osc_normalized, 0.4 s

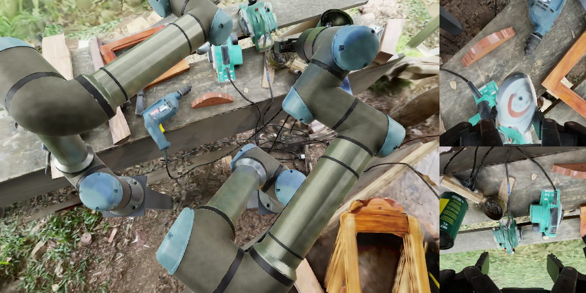R 399 -291 398, 64 8 -77, -11 99 1, 75. L 538 -29 246, 0 -1 -100, 42 91 0, 45. Camera -73 -66 1007, 26 -1 -96, -2 -100 1

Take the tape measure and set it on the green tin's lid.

[0.174, 0.626, -0.247, 0.069, -0.385, 0.201, -0.69, -0.021, -0.291, 0.220, -0.003, 0.001, 0.741, 0.88]
